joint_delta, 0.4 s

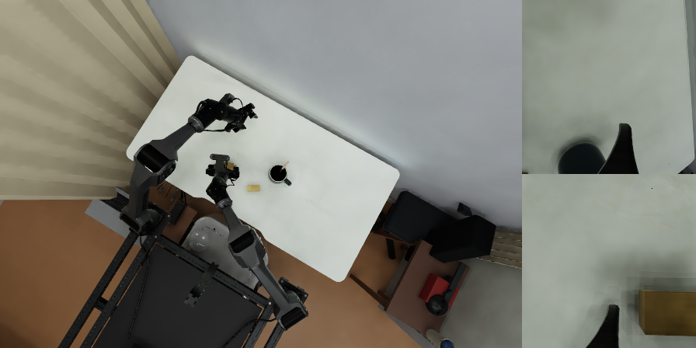R joints 61 162 -124 -29 36 56, 323 184 33, 43 20 -88, 42 -91 0, 83. L joints -6 131 -102 -25 43 -55, 524 170 191, 33 -36 -87, 82 -35 46, 59. Camera 277 -26 1189, 8 5 -100, 50 -87 0

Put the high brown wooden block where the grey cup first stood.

R493524462511509489499 L500500500500500500501
